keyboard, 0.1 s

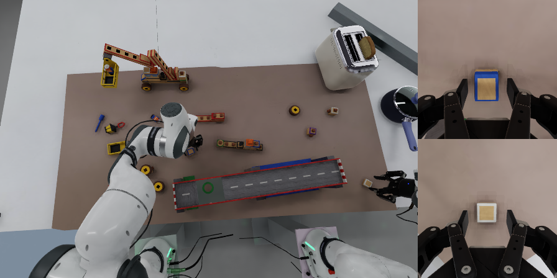R 757 887 3, -22 97 15, 55 0 83, 58. L -78 910 154, 11 97 -23, 92 -1 39, 56. Camera 934, 1 97 23, 100 -1 0

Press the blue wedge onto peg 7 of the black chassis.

L> x41
